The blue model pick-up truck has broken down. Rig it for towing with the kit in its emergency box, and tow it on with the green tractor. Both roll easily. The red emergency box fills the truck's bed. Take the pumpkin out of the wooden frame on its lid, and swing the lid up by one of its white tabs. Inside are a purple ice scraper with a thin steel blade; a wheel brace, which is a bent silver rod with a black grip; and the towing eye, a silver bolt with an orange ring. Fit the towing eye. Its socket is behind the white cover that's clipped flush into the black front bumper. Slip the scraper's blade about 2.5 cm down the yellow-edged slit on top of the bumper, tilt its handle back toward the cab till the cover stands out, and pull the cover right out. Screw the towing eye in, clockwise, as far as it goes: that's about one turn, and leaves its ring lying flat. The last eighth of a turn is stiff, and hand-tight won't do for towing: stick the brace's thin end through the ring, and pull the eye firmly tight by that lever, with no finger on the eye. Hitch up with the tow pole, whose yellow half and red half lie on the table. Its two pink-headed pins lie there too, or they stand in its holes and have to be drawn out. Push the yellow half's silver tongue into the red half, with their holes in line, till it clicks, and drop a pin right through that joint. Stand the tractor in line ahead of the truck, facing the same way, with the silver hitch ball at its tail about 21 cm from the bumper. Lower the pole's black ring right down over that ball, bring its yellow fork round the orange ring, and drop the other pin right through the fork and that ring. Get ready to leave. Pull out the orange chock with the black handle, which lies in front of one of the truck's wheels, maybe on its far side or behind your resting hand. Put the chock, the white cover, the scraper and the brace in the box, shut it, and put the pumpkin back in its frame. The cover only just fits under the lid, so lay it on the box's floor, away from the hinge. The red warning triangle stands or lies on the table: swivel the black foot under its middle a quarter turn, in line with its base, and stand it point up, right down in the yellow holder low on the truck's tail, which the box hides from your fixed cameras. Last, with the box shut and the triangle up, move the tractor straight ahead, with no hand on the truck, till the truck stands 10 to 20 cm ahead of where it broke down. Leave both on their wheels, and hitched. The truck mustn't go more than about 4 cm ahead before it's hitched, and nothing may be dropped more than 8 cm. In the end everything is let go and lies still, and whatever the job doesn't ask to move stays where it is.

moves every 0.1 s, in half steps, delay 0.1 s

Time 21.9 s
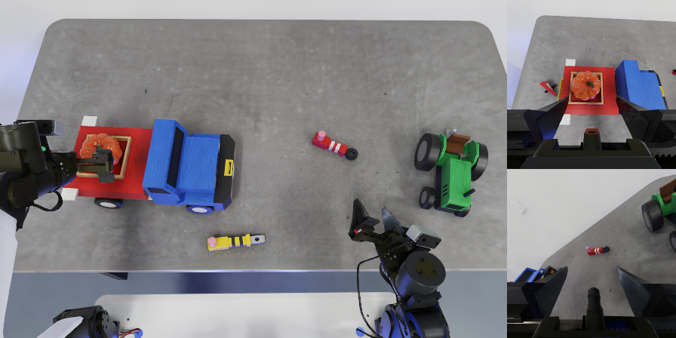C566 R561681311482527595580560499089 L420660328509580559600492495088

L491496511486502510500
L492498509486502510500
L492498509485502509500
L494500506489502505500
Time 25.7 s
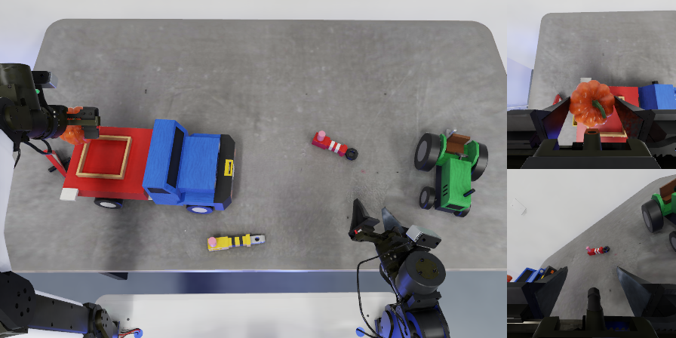C566 R561681311482527595580560499089 L407663351503586551600498497077

L450508546501506503490
L449514548
L452520545499504502490
L454526544
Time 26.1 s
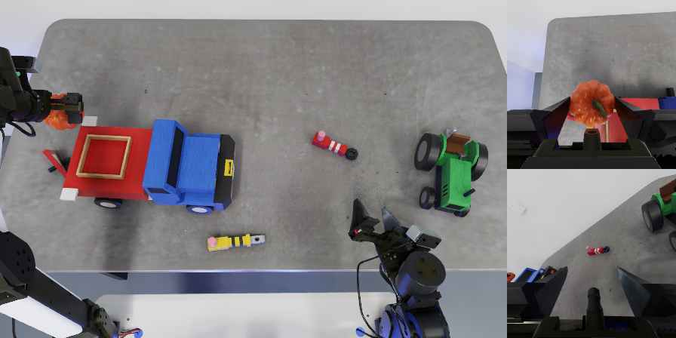C566 R561681311482527595580560499089 L398665359503586551600499496077

L456532545499502502490
L456534545
L458538546497502501490
L460542546
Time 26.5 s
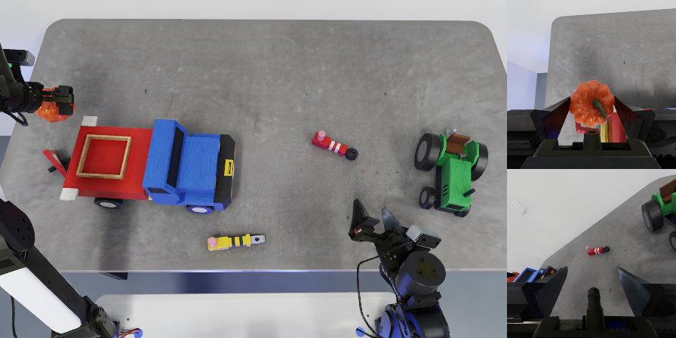C566 R561681311482527595580560499089 L388671369501587550600501496077

L465548542497500498490
L468552541
L468554541
L470554542
